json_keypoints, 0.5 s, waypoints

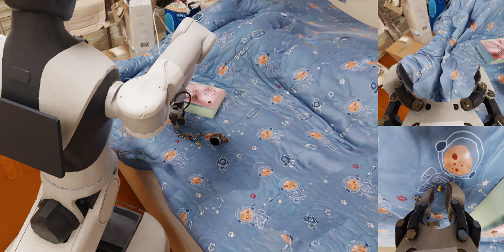R 423 -136 12, 0 1 -100, 99 11 1, 21. L 456 230 216, 95 -17 -25, -17 -99 3, 126. Camera -601 -613 1041, 68 28 -67, 38 -93 0
{"right": {"points": [422.8, -137.6, 132.1, 402.8, -138.7, 12.0, 443.7, -134.0, 12.2]}, "left": {"points": [341.7, 250.3, 245.3, 443.9, 158.0, 217.8, 468.4, 302.0, 213.4]}}

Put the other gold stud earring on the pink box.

{"right": {"points": [421.2, -137.4, 138.0, 411.7, -137.3, 17.9, 431.6, -135.0, 18.1]}}
